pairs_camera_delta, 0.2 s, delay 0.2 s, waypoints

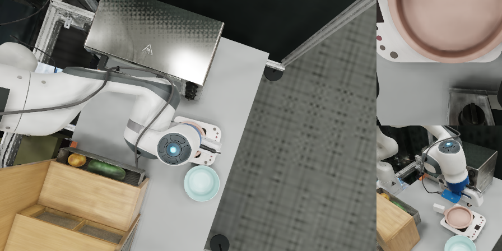R 8 30 793, 14 -7 99, -92 -37 10, 61. Camera 941, 0 -4 -100

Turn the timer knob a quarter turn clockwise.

position x=-35 y=-18 z=+4 rotation rx=+5.1 ry=+12.2 rz=-7.4 grip=+1
